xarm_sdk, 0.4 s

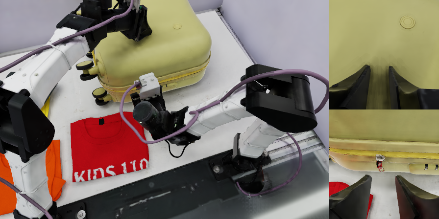R 283 -65 105, 97 2 -23, 3 -100 3, 35. L 440 -123 254, 40 -83 -38, -90 -43 -1, 31. Camera -117 -8 719, 47 -15 -87, -31 -95 -1
right.set_servo_cartesian([282.7, -64.5, 104.6, 173.3, -76.7, 8.2])
right.set_gripper_position(330)
left.set_servo_cartesian([440.3, -122.8, 253.5, -178.3, -67.6, -66.3])
left.set_gripper_position(287)

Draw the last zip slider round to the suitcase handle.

right.set_servo_cartesian([295.7, -58.3, 112.7, 178.5, -77.7, 3.5])
right.set_gripper_position(320)
left.set_servo_cartesian([439.6, -117.8, 239.8, -180.5, -66.3, -64.2])
left.set_gripper_position(286)
